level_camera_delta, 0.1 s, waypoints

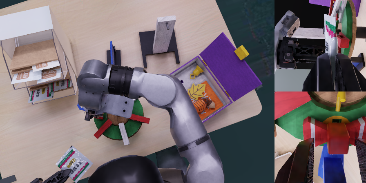R -100 841 128, -3 100 -2, -19 -2 -98, 29. L -170 822 -42, 81 6 59, -1 100 -8, 2. Camera 968, 0 98 20, 100 0 0

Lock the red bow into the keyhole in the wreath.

R500461499498506501501 L500500500500500500498
